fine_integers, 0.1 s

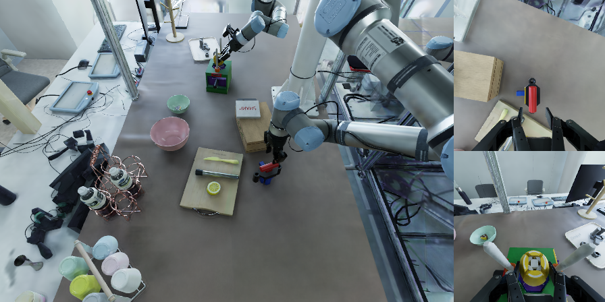R 463 -166 193, 69 -10 -72, -15 -99 0, 63. L 215 556 199, 0 0 -100, -38 92 0, 55. Camera 397 1114 1000, 1 -59 -81, -100 -2 1
46275,-16623,19260,28569,-2092,11514,6295,21452,55592,19882,6156,-30761,65,5504

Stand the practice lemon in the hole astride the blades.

46314,-16604,18841,28566,-2106,11536,2348,21452,55592,19878,6153,-30774,52,5466
